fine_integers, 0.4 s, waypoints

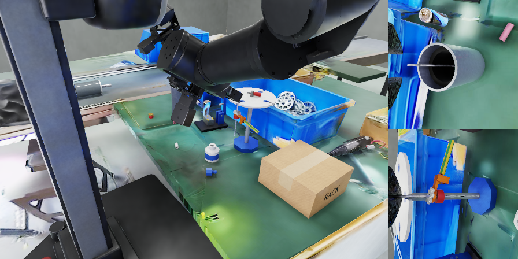R 281 -118 209, 81 13 -56, -16 99 0, 3. L 347 263 174, 39 6 -92, -6 100 4, 28. Camera -246 -626 523, 51 70 -50, 81 -59 0
28102,-11816,20948,-1704,21660,965,269,34683,26256,17447,-775,27391,687,2803

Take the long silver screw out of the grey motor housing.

29906,-11514,20333,-1699,21657,966,0,34683,26258,17445,-770,27393,687,2748
